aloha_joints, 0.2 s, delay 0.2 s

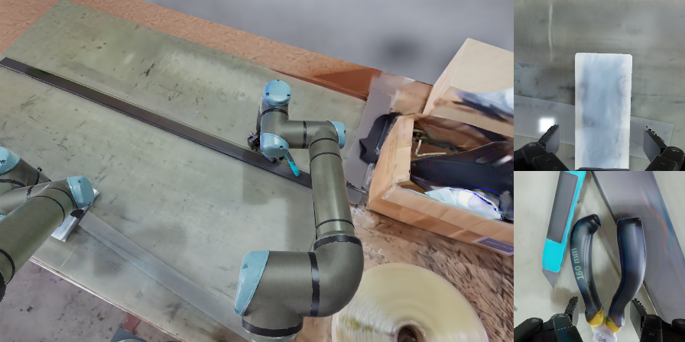R joints 112 -24 34 -108 -84 -39, 780 220 16, 6 16 -99, -88 47 2, 58. L joints 128 -77 121 -134 -91 39, 294 667 39, 0 0 -100, 1 100 0, 87. Camera 220 -4 952, 42 19 -89, 40 -92 0
[2.238, -1.343, 2.104, -2.334, -1.581, 0.682, 1.00, 1.951, -0.419, 0.594, -1.879, -1.458, -0.678, 0.66]

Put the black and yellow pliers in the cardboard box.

[2.183, -1.514, 1.990, -2.039, -1.600, 0.628, 1.00, 1.951, -0.417, 0.594, -1.879, -1.458, -0.678, 0.20]
